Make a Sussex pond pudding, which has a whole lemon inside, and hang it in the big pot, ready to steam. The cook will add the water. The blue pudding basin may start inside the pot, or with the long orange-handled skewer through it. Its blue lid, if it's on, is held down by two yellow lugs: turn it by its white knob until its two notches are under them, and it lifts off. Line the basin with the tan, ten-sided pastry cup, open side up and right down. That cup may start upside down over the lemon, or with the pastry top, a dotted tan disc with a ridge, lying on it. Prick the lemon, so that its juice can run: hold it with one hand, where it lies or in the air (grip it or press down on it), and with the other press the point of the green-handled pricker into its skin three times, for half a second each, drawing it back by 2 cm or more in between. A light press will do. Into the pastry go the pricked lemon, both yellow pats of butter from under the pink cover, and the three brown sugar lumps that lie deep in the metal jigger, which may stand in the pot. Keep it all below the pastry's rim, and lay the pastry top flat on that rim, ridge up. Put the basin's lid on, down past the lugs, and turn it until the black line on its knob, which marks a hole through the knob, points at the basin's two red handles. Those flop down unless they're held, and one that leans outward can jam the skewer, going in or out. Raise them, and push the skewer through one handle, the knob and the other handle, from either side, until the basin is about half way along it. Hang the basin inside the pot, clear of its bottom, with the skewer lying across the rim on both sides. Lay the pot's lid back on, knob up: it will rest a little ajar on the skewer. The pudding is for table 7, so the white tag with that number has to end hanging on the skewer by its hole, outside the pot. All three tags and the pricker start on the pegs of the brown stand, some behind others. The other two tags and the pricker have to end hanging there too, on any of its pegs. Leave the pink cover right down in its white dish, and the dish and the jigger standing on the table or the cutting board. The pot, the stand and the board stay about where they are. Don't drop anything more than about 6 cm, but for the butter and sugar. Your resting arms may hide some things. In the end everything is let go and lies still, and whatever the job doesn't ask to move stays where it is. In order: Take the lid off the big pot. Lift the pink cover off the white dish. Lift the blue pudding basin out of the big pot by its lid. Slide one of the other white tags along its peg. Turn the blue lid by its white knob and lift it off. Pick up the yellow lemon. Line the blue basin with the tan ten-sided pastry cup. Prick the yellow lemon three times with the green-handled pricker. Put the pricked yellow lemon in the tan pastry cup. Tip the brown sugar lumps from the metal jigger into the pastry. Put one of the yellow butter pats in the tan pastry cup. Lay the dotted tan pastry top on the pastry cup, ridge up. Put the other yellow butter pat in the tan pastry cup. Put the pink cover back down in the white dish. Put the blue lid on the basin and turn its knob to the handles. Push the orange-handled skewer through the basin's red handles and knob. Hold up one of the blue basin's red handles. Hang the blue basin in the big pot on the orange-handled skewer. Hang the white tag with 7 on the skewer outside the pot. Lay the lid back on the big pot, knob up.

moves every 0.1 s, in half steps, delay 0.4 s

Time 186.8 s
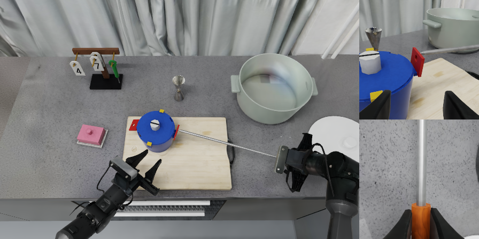C561 R581687318485590541528464589016 L481681320560517578579501439044

hold
hold
hold
R501500502501498497490 L483500520497492511460
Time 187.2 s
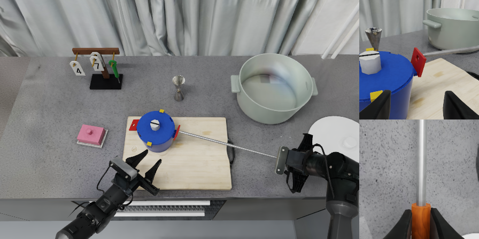C561 R581687317487590541527464589016 L481681320560517578579501439044

R500498504 L468500537493484522460
R502498504 L441502560476476535472
R502498504 L423504574461474545491
R496500505 L423516560459478542500
R496502505 L443522537467496533500
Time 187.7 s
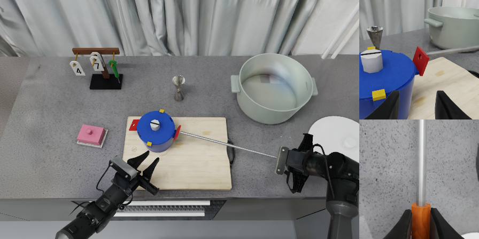C561 R582687317487590541527464589016 L480681321558519579580502440020

R497502504 L473516517478510518500
R496502505 L468512526474518520500
R492500506 L464522530465528519500
R490500507 L456538528456534516500
